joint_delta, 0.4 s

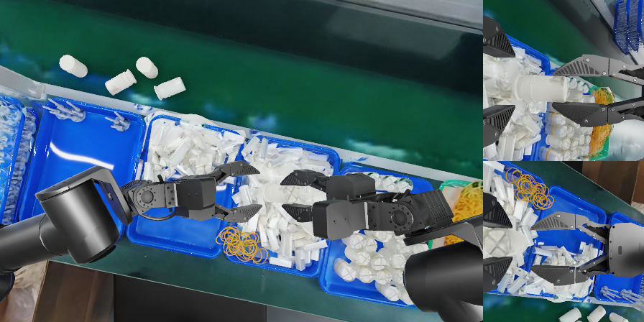R joints -14 -95 18 -116 -40 13 68, 380 -283 257, 1 54 -84, 100 6 5, 38. L joints -55 17 -62 -105 39 55 -24, 388 -217 214, 6 -80 -60, -100 -6 -2, 64. Camera 424 -180 920, 3 -1 -100, -1 -100 1

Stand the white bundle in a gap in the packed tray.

R477434512492492473518488 L520518590453558615590502
